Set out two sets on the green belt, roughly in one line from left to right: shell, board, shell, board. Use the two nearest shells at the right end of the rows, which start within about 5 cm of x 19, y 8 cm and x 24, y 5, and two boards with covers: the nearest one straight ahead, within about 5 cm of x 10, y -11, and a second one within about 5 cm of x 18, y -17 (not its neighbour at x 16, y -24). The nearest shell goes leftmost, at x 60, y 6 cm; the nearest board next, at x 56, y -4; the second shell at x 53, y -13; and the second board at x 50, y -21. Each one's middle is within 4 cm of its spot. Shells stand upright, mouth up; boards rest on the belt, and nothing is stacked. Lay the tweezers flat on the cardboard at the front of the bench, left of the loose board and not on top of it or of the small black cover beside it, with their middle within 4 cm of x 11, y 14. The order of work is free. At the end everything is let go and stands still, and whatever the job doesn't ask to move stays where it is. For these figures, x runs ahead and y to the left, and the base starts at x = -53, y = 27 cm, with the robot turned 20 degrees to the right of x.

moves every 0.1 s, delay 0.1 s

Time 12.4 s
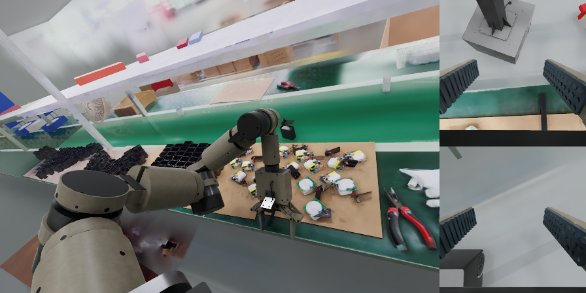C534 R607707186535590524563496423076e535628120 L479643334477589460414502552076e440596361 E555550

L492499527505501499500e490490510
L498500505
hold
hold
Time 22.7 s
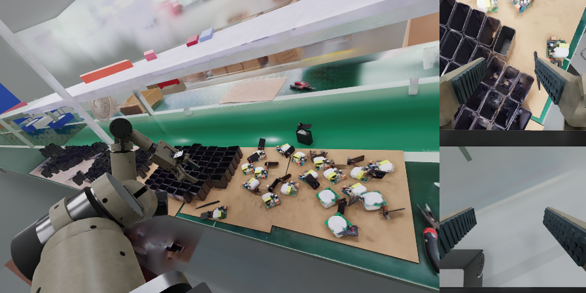C535 R605709182535590524563496423076e533631116 L420630389542591498496500400059e377604348 E555550

B505520505
B505520505
B505519505
B506519505
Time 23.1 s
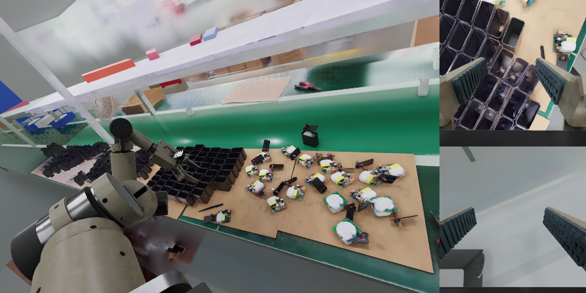C535 R606707190535590524564496423076e534628123 L420628396542591498496500400059e378602355 E555550

B506519504
B506519504
B505520504
B505520505
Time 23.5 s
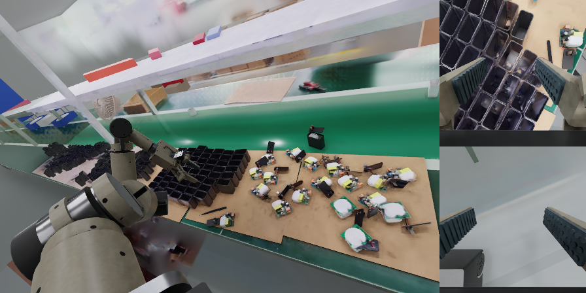C535 R608710187535590524563496423076e536632121 L422631393542591498496500400059e380605352 E555550

B505520505
B505520505
B506520505
B506520505
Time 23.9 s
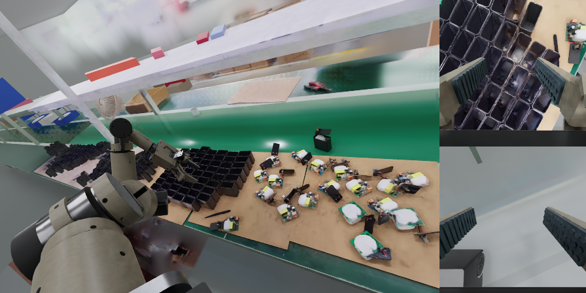C535 R604712184535590524563496422076e532634118 L420633391542591498495500400059e378607351 E555550

B506519505
B505519504
B505519505
B505519505
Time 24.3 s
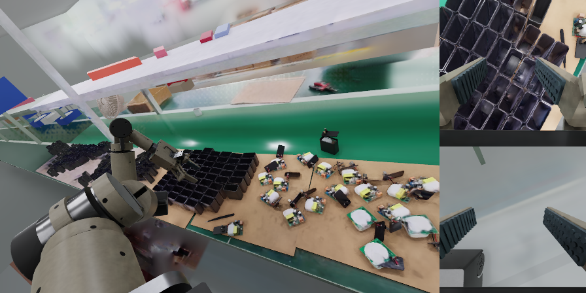C535 R609710188535590524564496424076e538631121 L421630392542591499497500400059e379604351 E555550

B505520504
B506520505
B506520505
B506520505
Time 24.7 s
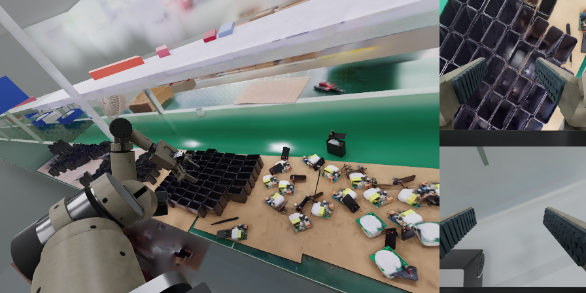C535 R606709190535590524563496423076e534630123 L420630396542591498496500400059e378604356 E555550

B505520504
B505520504
B505519505
B504514503
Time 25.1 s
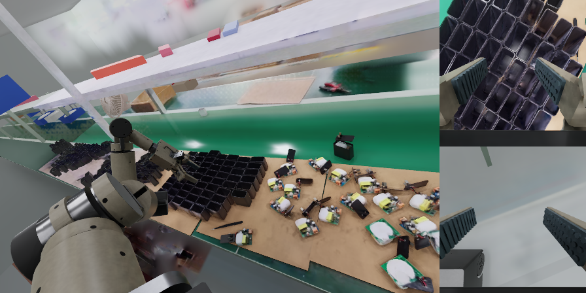C535 R609708191535590524564496423076e538630123 L421629395542591499497500400059e380603354 E555550

B503510502
B502505502
hold
hold
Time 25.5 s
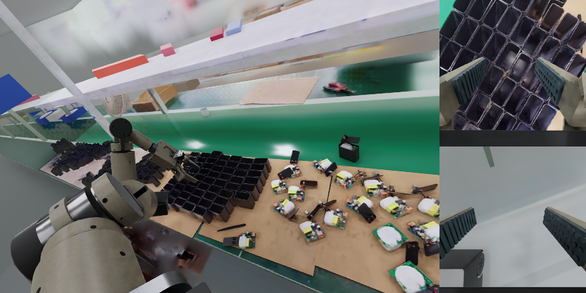C535 R612708187535590524564496423076e540629121 L425628393542591498496500400059e384604351 E555550

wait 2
L511506492498505497500e503505497
L539516470494515487500e512519488
L567520447491524476500e522532477
L579513435491526470500e528535471
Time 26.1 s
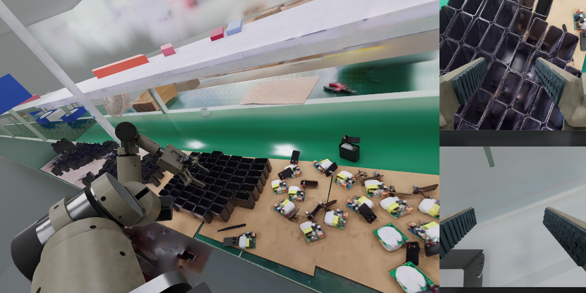C535 R612707187535590524564496423076e540629121 L442634380557580481474495404059e388609347 E555550

L572501436492522470500e528531471
L547495457495514479500e520519480
L516497485498505493500e507506493
L502499497
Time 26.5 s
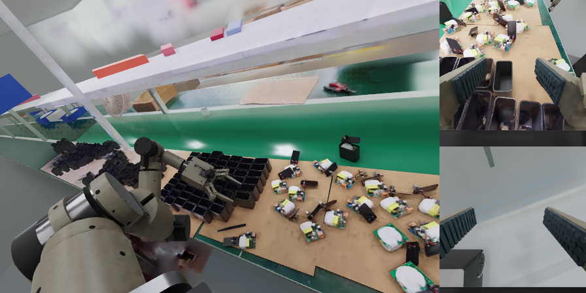C535 R612707187535590524564496423076e540629121 L463633362572558461453499412059e396618339 E555550

hold
hold
hold
L502504500500500499460
L504508499501500499460
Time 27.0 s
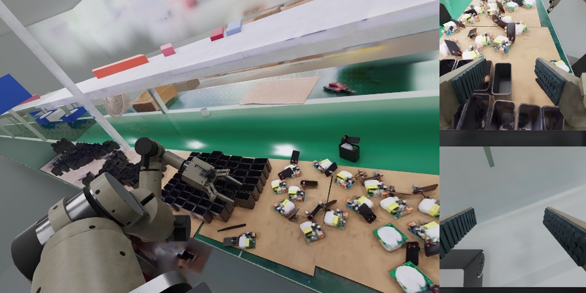C535 R612707187535590524564496423076e540629121 L464634362572557461453500412040e397619338 E555550

L502509498500500500471
L500508499500500500489
L500510500
L500511500
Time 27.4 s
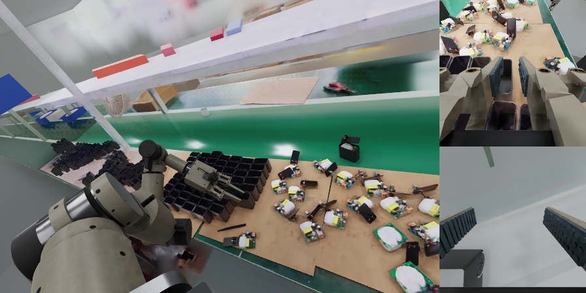C535 R612707187535590524564496423076e540629121 L464638362572558462453500412020e397620337 E555550

L500511500
L500511500
L500506499500500500480
L500502499500500500480
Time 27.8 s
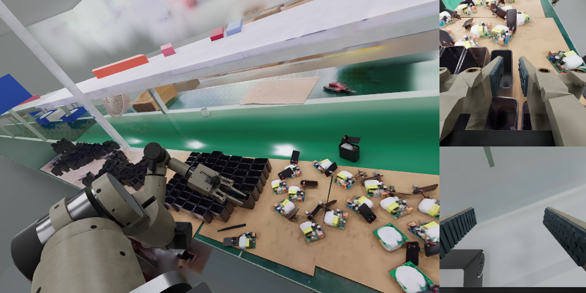C535 R612707187535590524564496423076e540629121 L464642362572558462453500412010e397621335 E555550

L500500500500500500490
hold
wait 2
L500495499
L500490497
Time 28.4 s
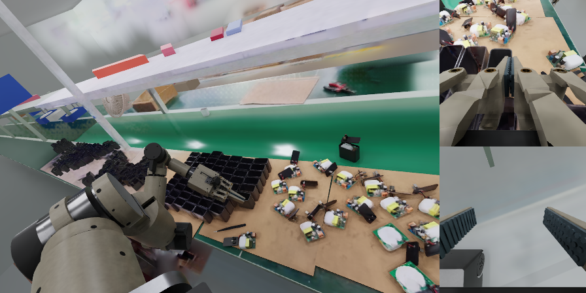C535 R612707187535590524564496423076e540629121 L464640361572558461453500412001e397620336 E555550

L499471497
L499453498
L501450506500493500500
L503451513500486500500
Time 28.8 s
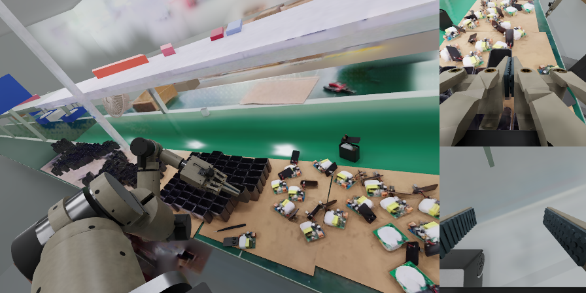C535 R612708187535590524564496423076e540629121 L464621362575557467460499408001e397617341 E555550

L502473508501492500499
L500495502
hold
hold
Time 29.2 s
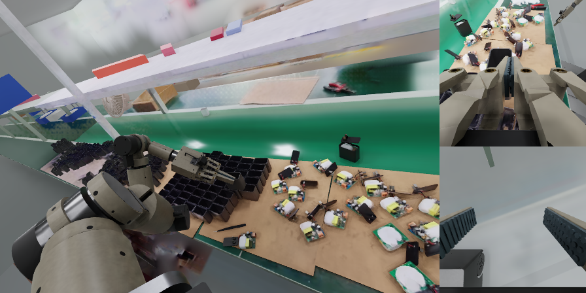C535 R612708187535590524564496423076e540629121 L465617364576557471464500407001e397615344 E555550

L503499505499498499500e501500500
L511495519498494497500e505499503
L519492537496489494500e511498507
L526492554494485492500e515497509
L529495568494481492500e519495512
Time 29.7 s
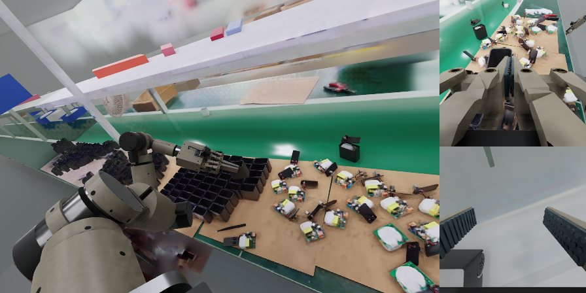C535 R612708187535590524564496423076e540629121 L472614380585549480479496402001e401614346 E555550

L528501578494479493500e522494514
L527508586494477495500e525491516
L522516584495478498500e526488517
L517524581496479502500e525486517
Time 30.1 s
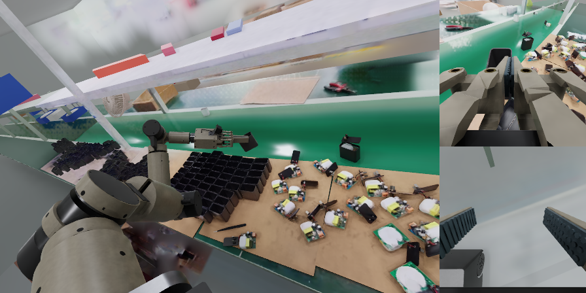C535 R612708187535590524564496423076e540629121 L484620422589543511518488402001e412610353 E555550

L513529574498481505500e524485516
L509532566500483507500e524484515
L505530555502486508500e521485513
L503526545503489509500e518485511
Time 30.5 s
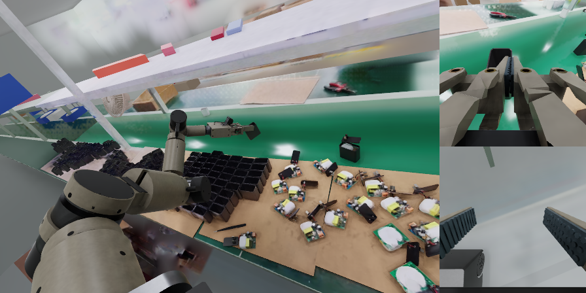C535 R612708187535590524564496423076e540629121 L486632448580551532542491409000e421604359 E555550

L501520534503492509500e515486509
L500514523503495507500e511489507
L500508513502498504500e506494504
L501502504e502497502
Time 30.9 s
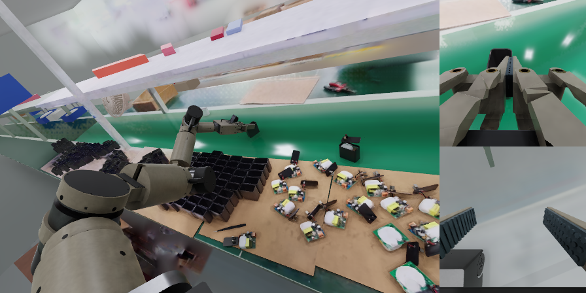C535 R612708187535590524564496423076e540629121 L486639459571558540549500413000e426600362 E555550

hold
hold
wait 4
L500506500
L500511501
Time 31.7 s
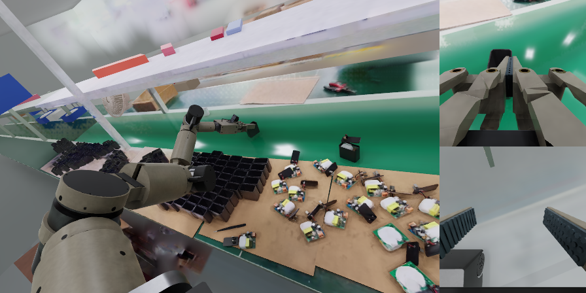C535 R612707187535590524564496423076e540629121 L486640459571558540549500413000e426600362 E555550

L500511500
L500510500e490504500
L500505500500500499520e490503500
L498503499499500500520
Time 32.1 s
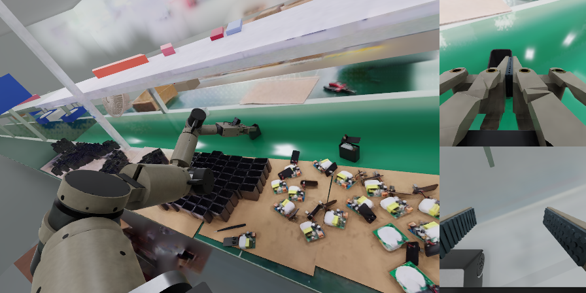C535 R612707187535590524564496423076e540629121 L486643459571557540549500413004e424600362 E555550

L499501500500499500515
hold
hold
hold
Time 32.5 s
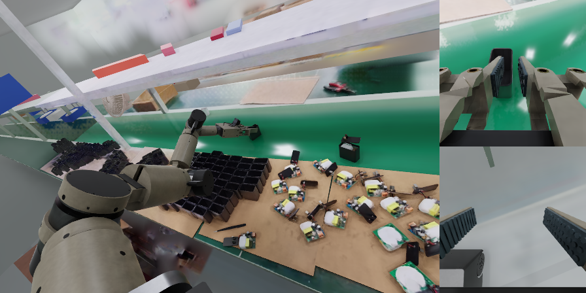C535 R612707187535590524564496423076e540629121 L486644459571557541550500413019e424601362 E555550

hold
L500494500
L500488500
L502471490500500500540
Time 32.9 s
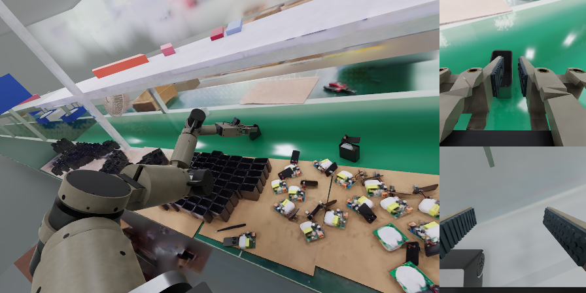C535 R612707187535590524564496423076e540629121 L486641459571557541550499413019e423601362 E555550

L503456481500500500540e494510493
L505460470500507500537e487505498
L507467461500514500518
L503481479500508500507
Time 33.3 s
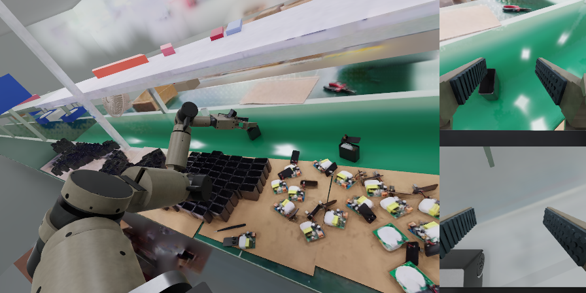C535 R612708187535590524564496423076e540629121 L489623445575558532539499408067e421603361 E555550

L500496497
hold
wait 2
L506503492500503501500e502501499
L524513468499513503500e509502498
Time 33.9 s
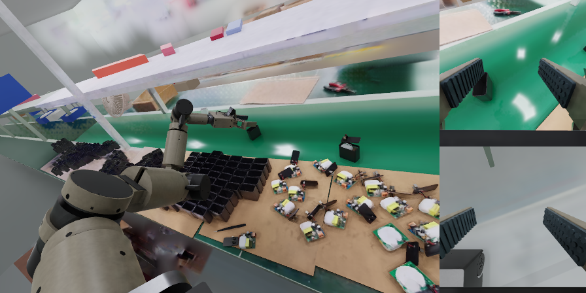C535 R612708188535590524564496423076e540629121 L492624441576559527534499406067e422603361 E555550

L545523436498525506500e517502496
L555527408498536508500e524502495
L554526385498545508500e531501493
L544519371499551506500e536500490
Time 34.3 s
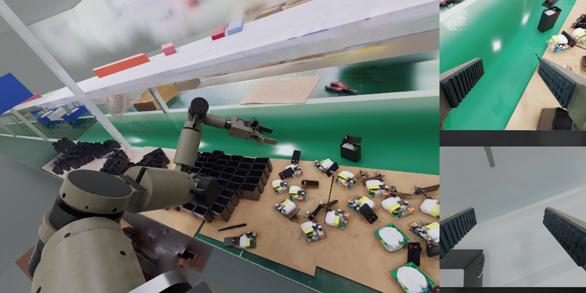C535 R612708187535590524564496423076e540629121 L512635404572568486484497401067e431603358 E555550

L528510366501555504500e537499488
L509502373502556501500e537497487
L492496385501555500500e537495486
L481491410501550499500e533493487
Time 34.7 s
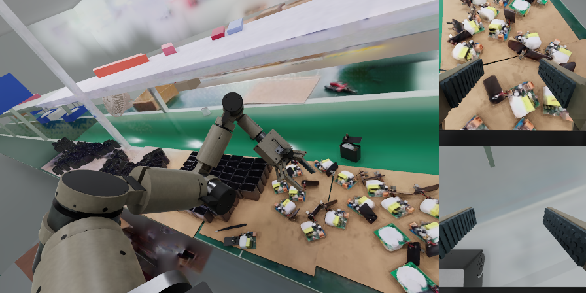C535 R612707187535590524564496423076e540629121 L515637342528571435410497457067e448602353 E555550

L478490433501542497500e528492488
L480492456501531498500e520495490
L487495476500519499500e513495494
L496498493500506499500e504498498
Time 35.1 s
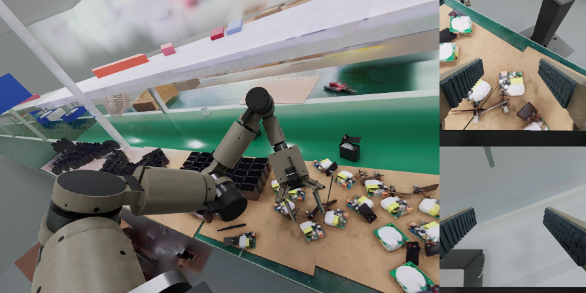C535 R612707187535590524564496423076e540629121 L508634325503571430400500496067e455600350 E555550

hold
hold
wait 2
L501506500500499500500
L501512500500497500500
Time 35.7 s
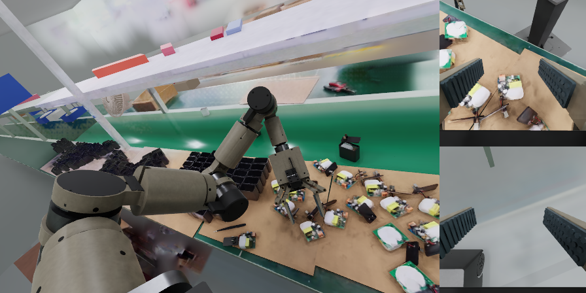C535 R612707187535590524564496423076e540629121 L508635325503571430400500496067e456600349 E555550

L501513499500497500500
L501513499500497501500
L500514500500497500500e489506503
L500514500500497500500e488507504
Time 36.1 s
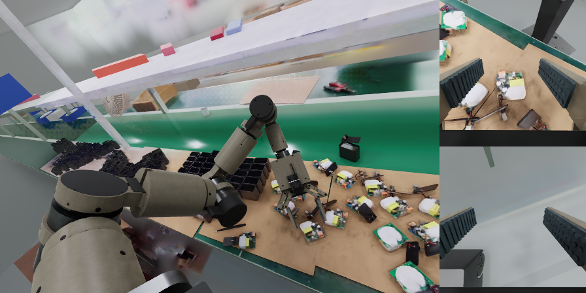C535 R612707187535590524564496423076e540629121 L509641325507571430400500490067e453603348 E555550

L500513500500497501500
L500513500
L499513500
L499511500
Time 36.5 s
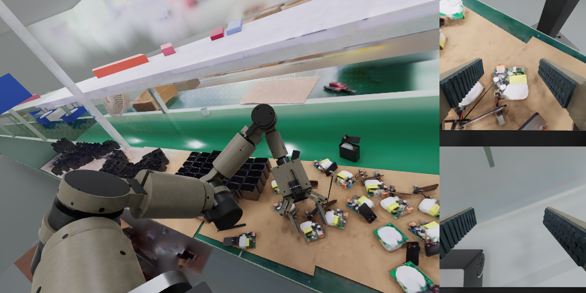C535 R612707187535590524564496423076e540629121 L509646325508571430401499488067e450605348 E555550

L500512500
L500513500
L500507500
L500501500500500500460
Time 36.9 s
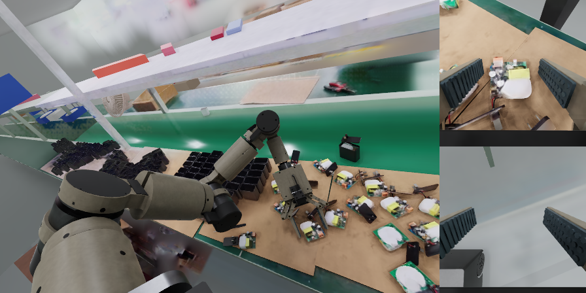C535 R612707187535590524564496423076e540629121 L509651325508571430401499488062e450606348 E555550

L500500500500500500460
L500500500500500500460
L500500500500500500461
L500500500500500500462
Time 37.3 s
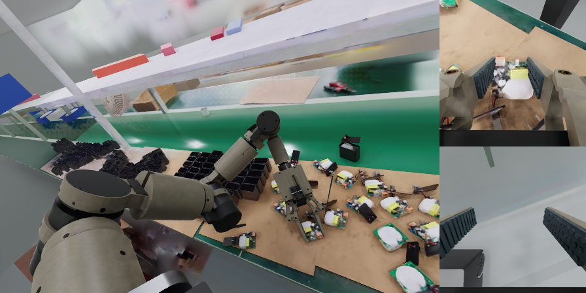C535 R612707187535590524564496423076e540629121 L509651325508571430401499488039e450606348 E555550

L500500500500500500462
L500495500
L500490500
L500471500
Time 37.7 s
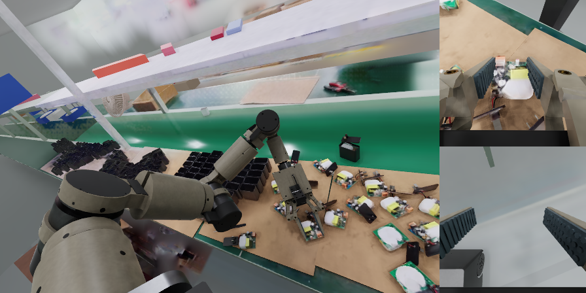C535 R612707187535590524564496423076e540629121 L509646325507571430401499488039e450604349 E555550

L500455500
L502455515501493499490
L502459529501486499490
L501477519500491499490
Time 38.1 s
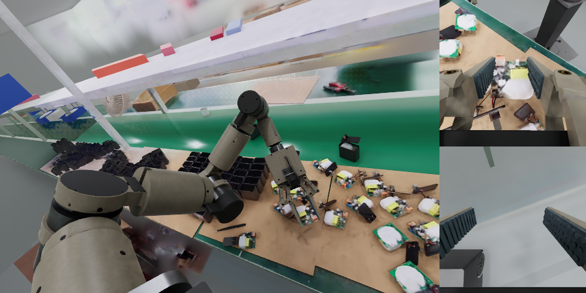C535 R612708187535591524564496423076e540629121 L509629331515571431403499478039e451601351 E555550

L500496504e494497506
Le495499505
hold
hold
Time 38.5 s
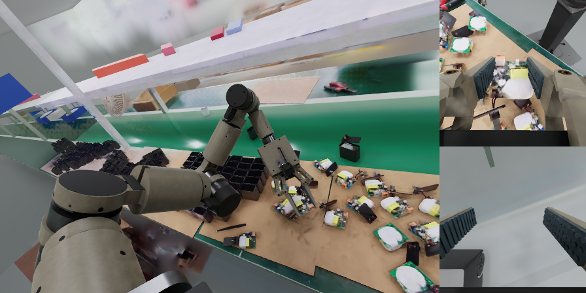C535 R612707187535590524564496423076e540629121 L509628332517571432403500476039e449600354 E555550

hold
L504500502499496501490e499500501
L515499509498487502490e495500503
L528498519496477502490e490501506
L536497530494470502490e485501508
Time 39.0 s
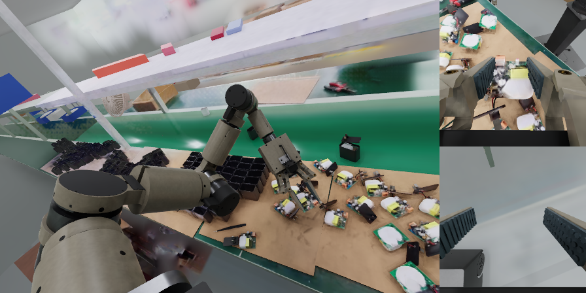C535 R612707187535590524564496423076e540629121 L516628336529569434410497457039e447600355 E555550

L538495540492465502490e483501509
L537491548491463501490e482502508
L532489551490466500490e483500508
L525489549490471499490e485499507
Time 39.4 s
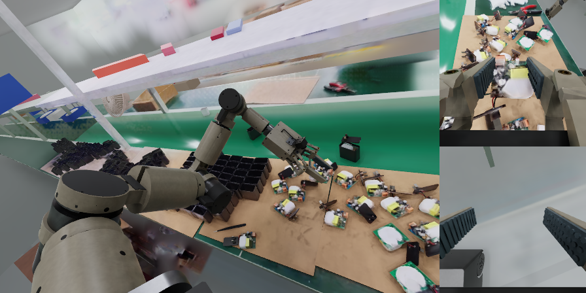C535 R612707187535590524564496423076e540629121 L533624357561561450446486417039e440601358 E555550

L517490542492477498490e488500505
L508494524496487499490e492500503
L502498508499495500490e497500502
hold
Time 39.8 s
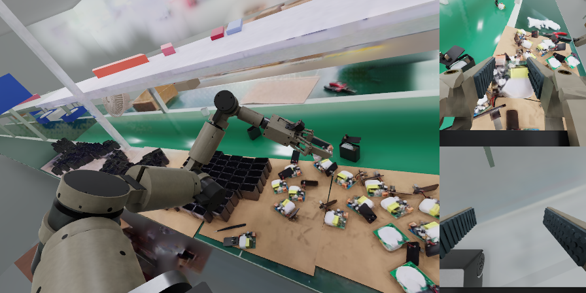C535 R612707187535590524564496423076e540629121 L538621369573556461466480408039e436601360 E555550

hold
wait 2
L502503510500497501490e500498501
L505513536500488503490e500496503
L504524567501478505490e498494505
